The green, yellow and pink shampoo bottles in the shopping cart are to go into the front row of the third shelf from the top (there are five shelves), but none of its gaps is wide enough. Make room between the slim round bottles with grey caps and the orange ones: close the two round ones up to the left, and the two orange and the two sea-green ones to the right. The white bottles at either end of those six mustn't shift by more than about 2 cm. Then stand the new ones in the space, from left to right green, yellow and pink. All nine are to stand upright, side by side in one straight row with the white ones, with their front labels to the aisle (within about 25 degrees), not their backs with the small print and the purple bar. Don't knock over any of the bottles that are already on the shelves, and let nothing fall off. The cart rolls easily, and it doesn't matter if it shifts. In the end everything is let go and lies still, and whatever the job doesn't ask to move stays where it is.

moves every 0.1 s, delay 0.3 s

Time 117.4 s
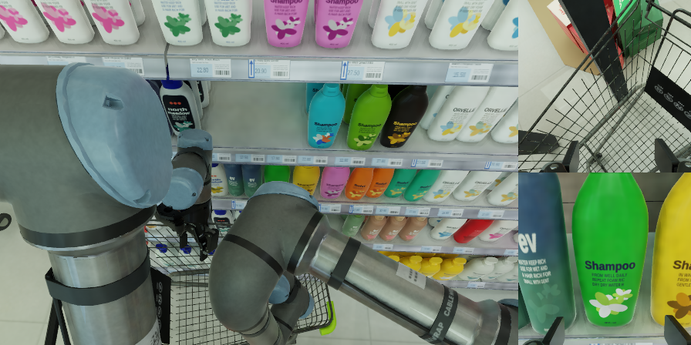C559 R507747374505534594600501495087 L452723323488586451419520555068

R499496497
R499497499
R499498499
R499498500
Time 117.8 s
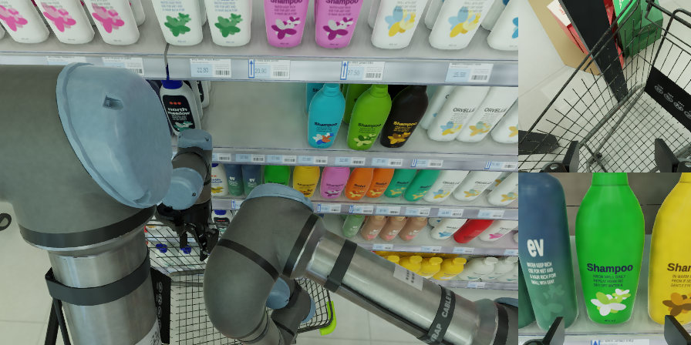C559 R507746372505533594600501495087 L452723323488586451419520555068

hold
hold
hold
hold
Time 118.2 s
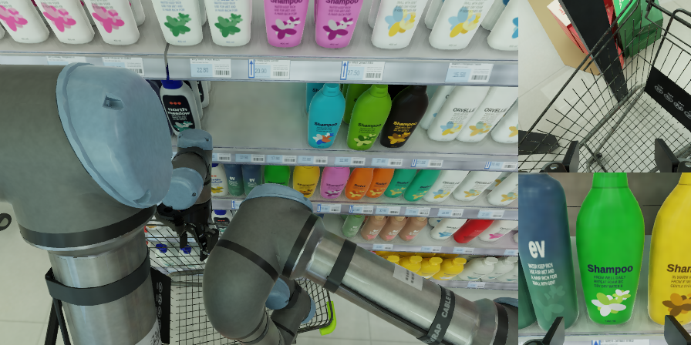C559 R507745372505533594600501494087 L452723323488586451419520555068

hold
hold
hold
hold
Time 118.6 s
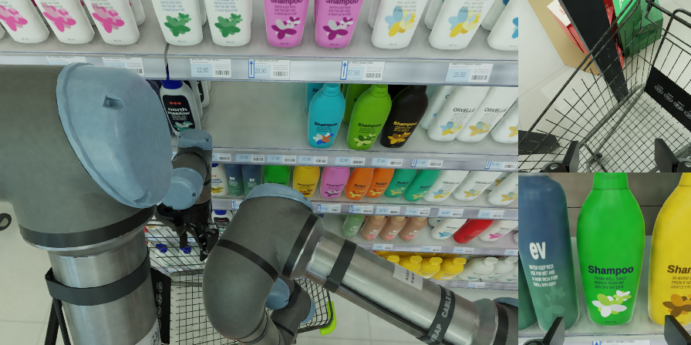C559 R507745372505533594600501494087 L452723323488586451419520555068

hold
hold
hold
hold
